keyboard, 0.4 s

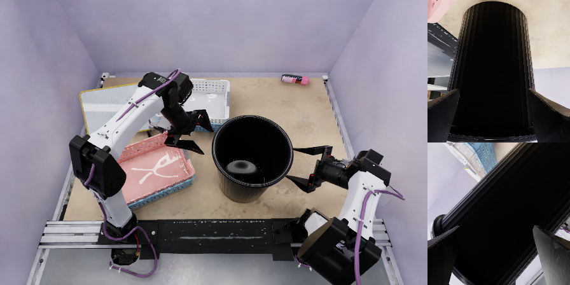R 264 680 300, -62 52 59, -11 68 -72, 92. L -27 648 365, 41 90 -18, 34 3 94, 89. Camera 857, 0 87 48, 100 0 0

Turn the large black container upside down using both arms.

R> a15 s9 k3 j5 L> d11 f19 s19 k11 q5 x1
